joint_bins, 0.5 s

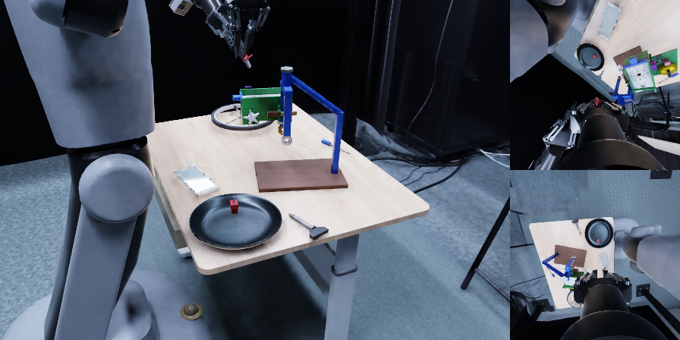R joints 102 77 -115 116 -73 32 44, 306 -9 376, -9 21 -97, -99 8 11, 16. L joints 101 12 -70 -133 71 -36 -11, 336 59 352, 22 -75 -62, 76 53 -37, 13. Camera -24 -905 628, 33 81 -49, 93 -38 -1

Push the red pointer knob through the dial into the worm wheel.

122 121 138 156 115 86 82 0 101 146 136 119 20 135 222 0
